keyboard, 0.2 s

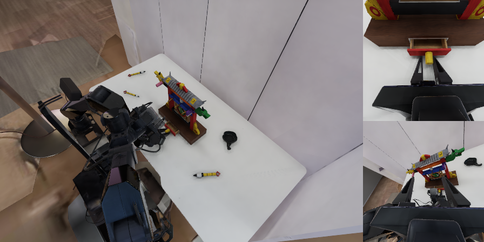R -95 564 431, 52 24 82, 64 52 -57, 69. L -82 886 541, 63 53 56, 66 1 -75, 25. Camera 900, 0 82 57, 100 0 0

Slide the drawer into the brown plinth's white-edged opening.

L> a1 f1 z5
